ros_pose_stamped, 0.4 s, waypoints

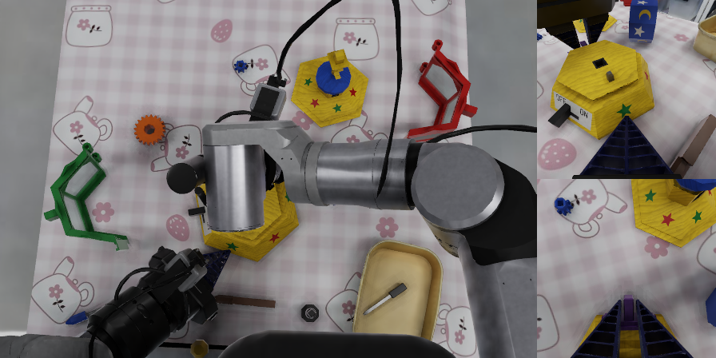R 412 28 23, 41 -12 -91, -28 -96 0, 21. L 247 84 25, 60 -63 -50, -73 -69 0, 0. Camera 162 15 968, 21 1 -98, 3 -100 0
right_pose: {position: {x: 0.4123, y: 0.0278, z: 0.0225}, orientation: {x: 0.966, y: -0.139, z: 0.214, w: 0.030}}
right_gripper: {position: 0.0205}
left_pose: {position: {x: 0.2467, y: 0.0838, z: 0.0246}, orientation: {x: 0.796, y: -0.342, z: 0.459, w: 0.198}}
left_gripper: {position: 0.0000}

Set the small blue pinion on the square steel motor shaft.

right_pose: {position: {x: 0.3976, y: 0.0322, z: 0.0548}, orientation: {x: 0.966, y: -0.139, z: 0.215, w: 0.031}}
right_gripper: {position: 0.0216}
left_pose: {position: {x: 0.2321, y: 0.0977, z: 0.0359}, orientation: {x: 0.795, y: -0.342, z: 0.459, w: 0.200}}
